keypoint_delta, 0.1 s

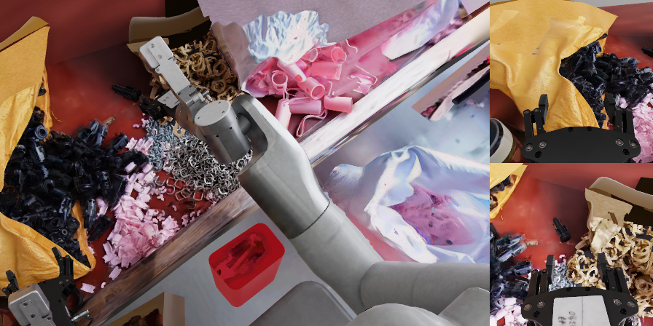R -157 973 486, -50 63 59, 77 1 64, 53. L -334 943 159, -48 27 83, 87 2 50, 70. Camera 1104, 0 94 34, 100 0 0

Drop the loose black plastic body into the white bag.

R464518502510508500503506494
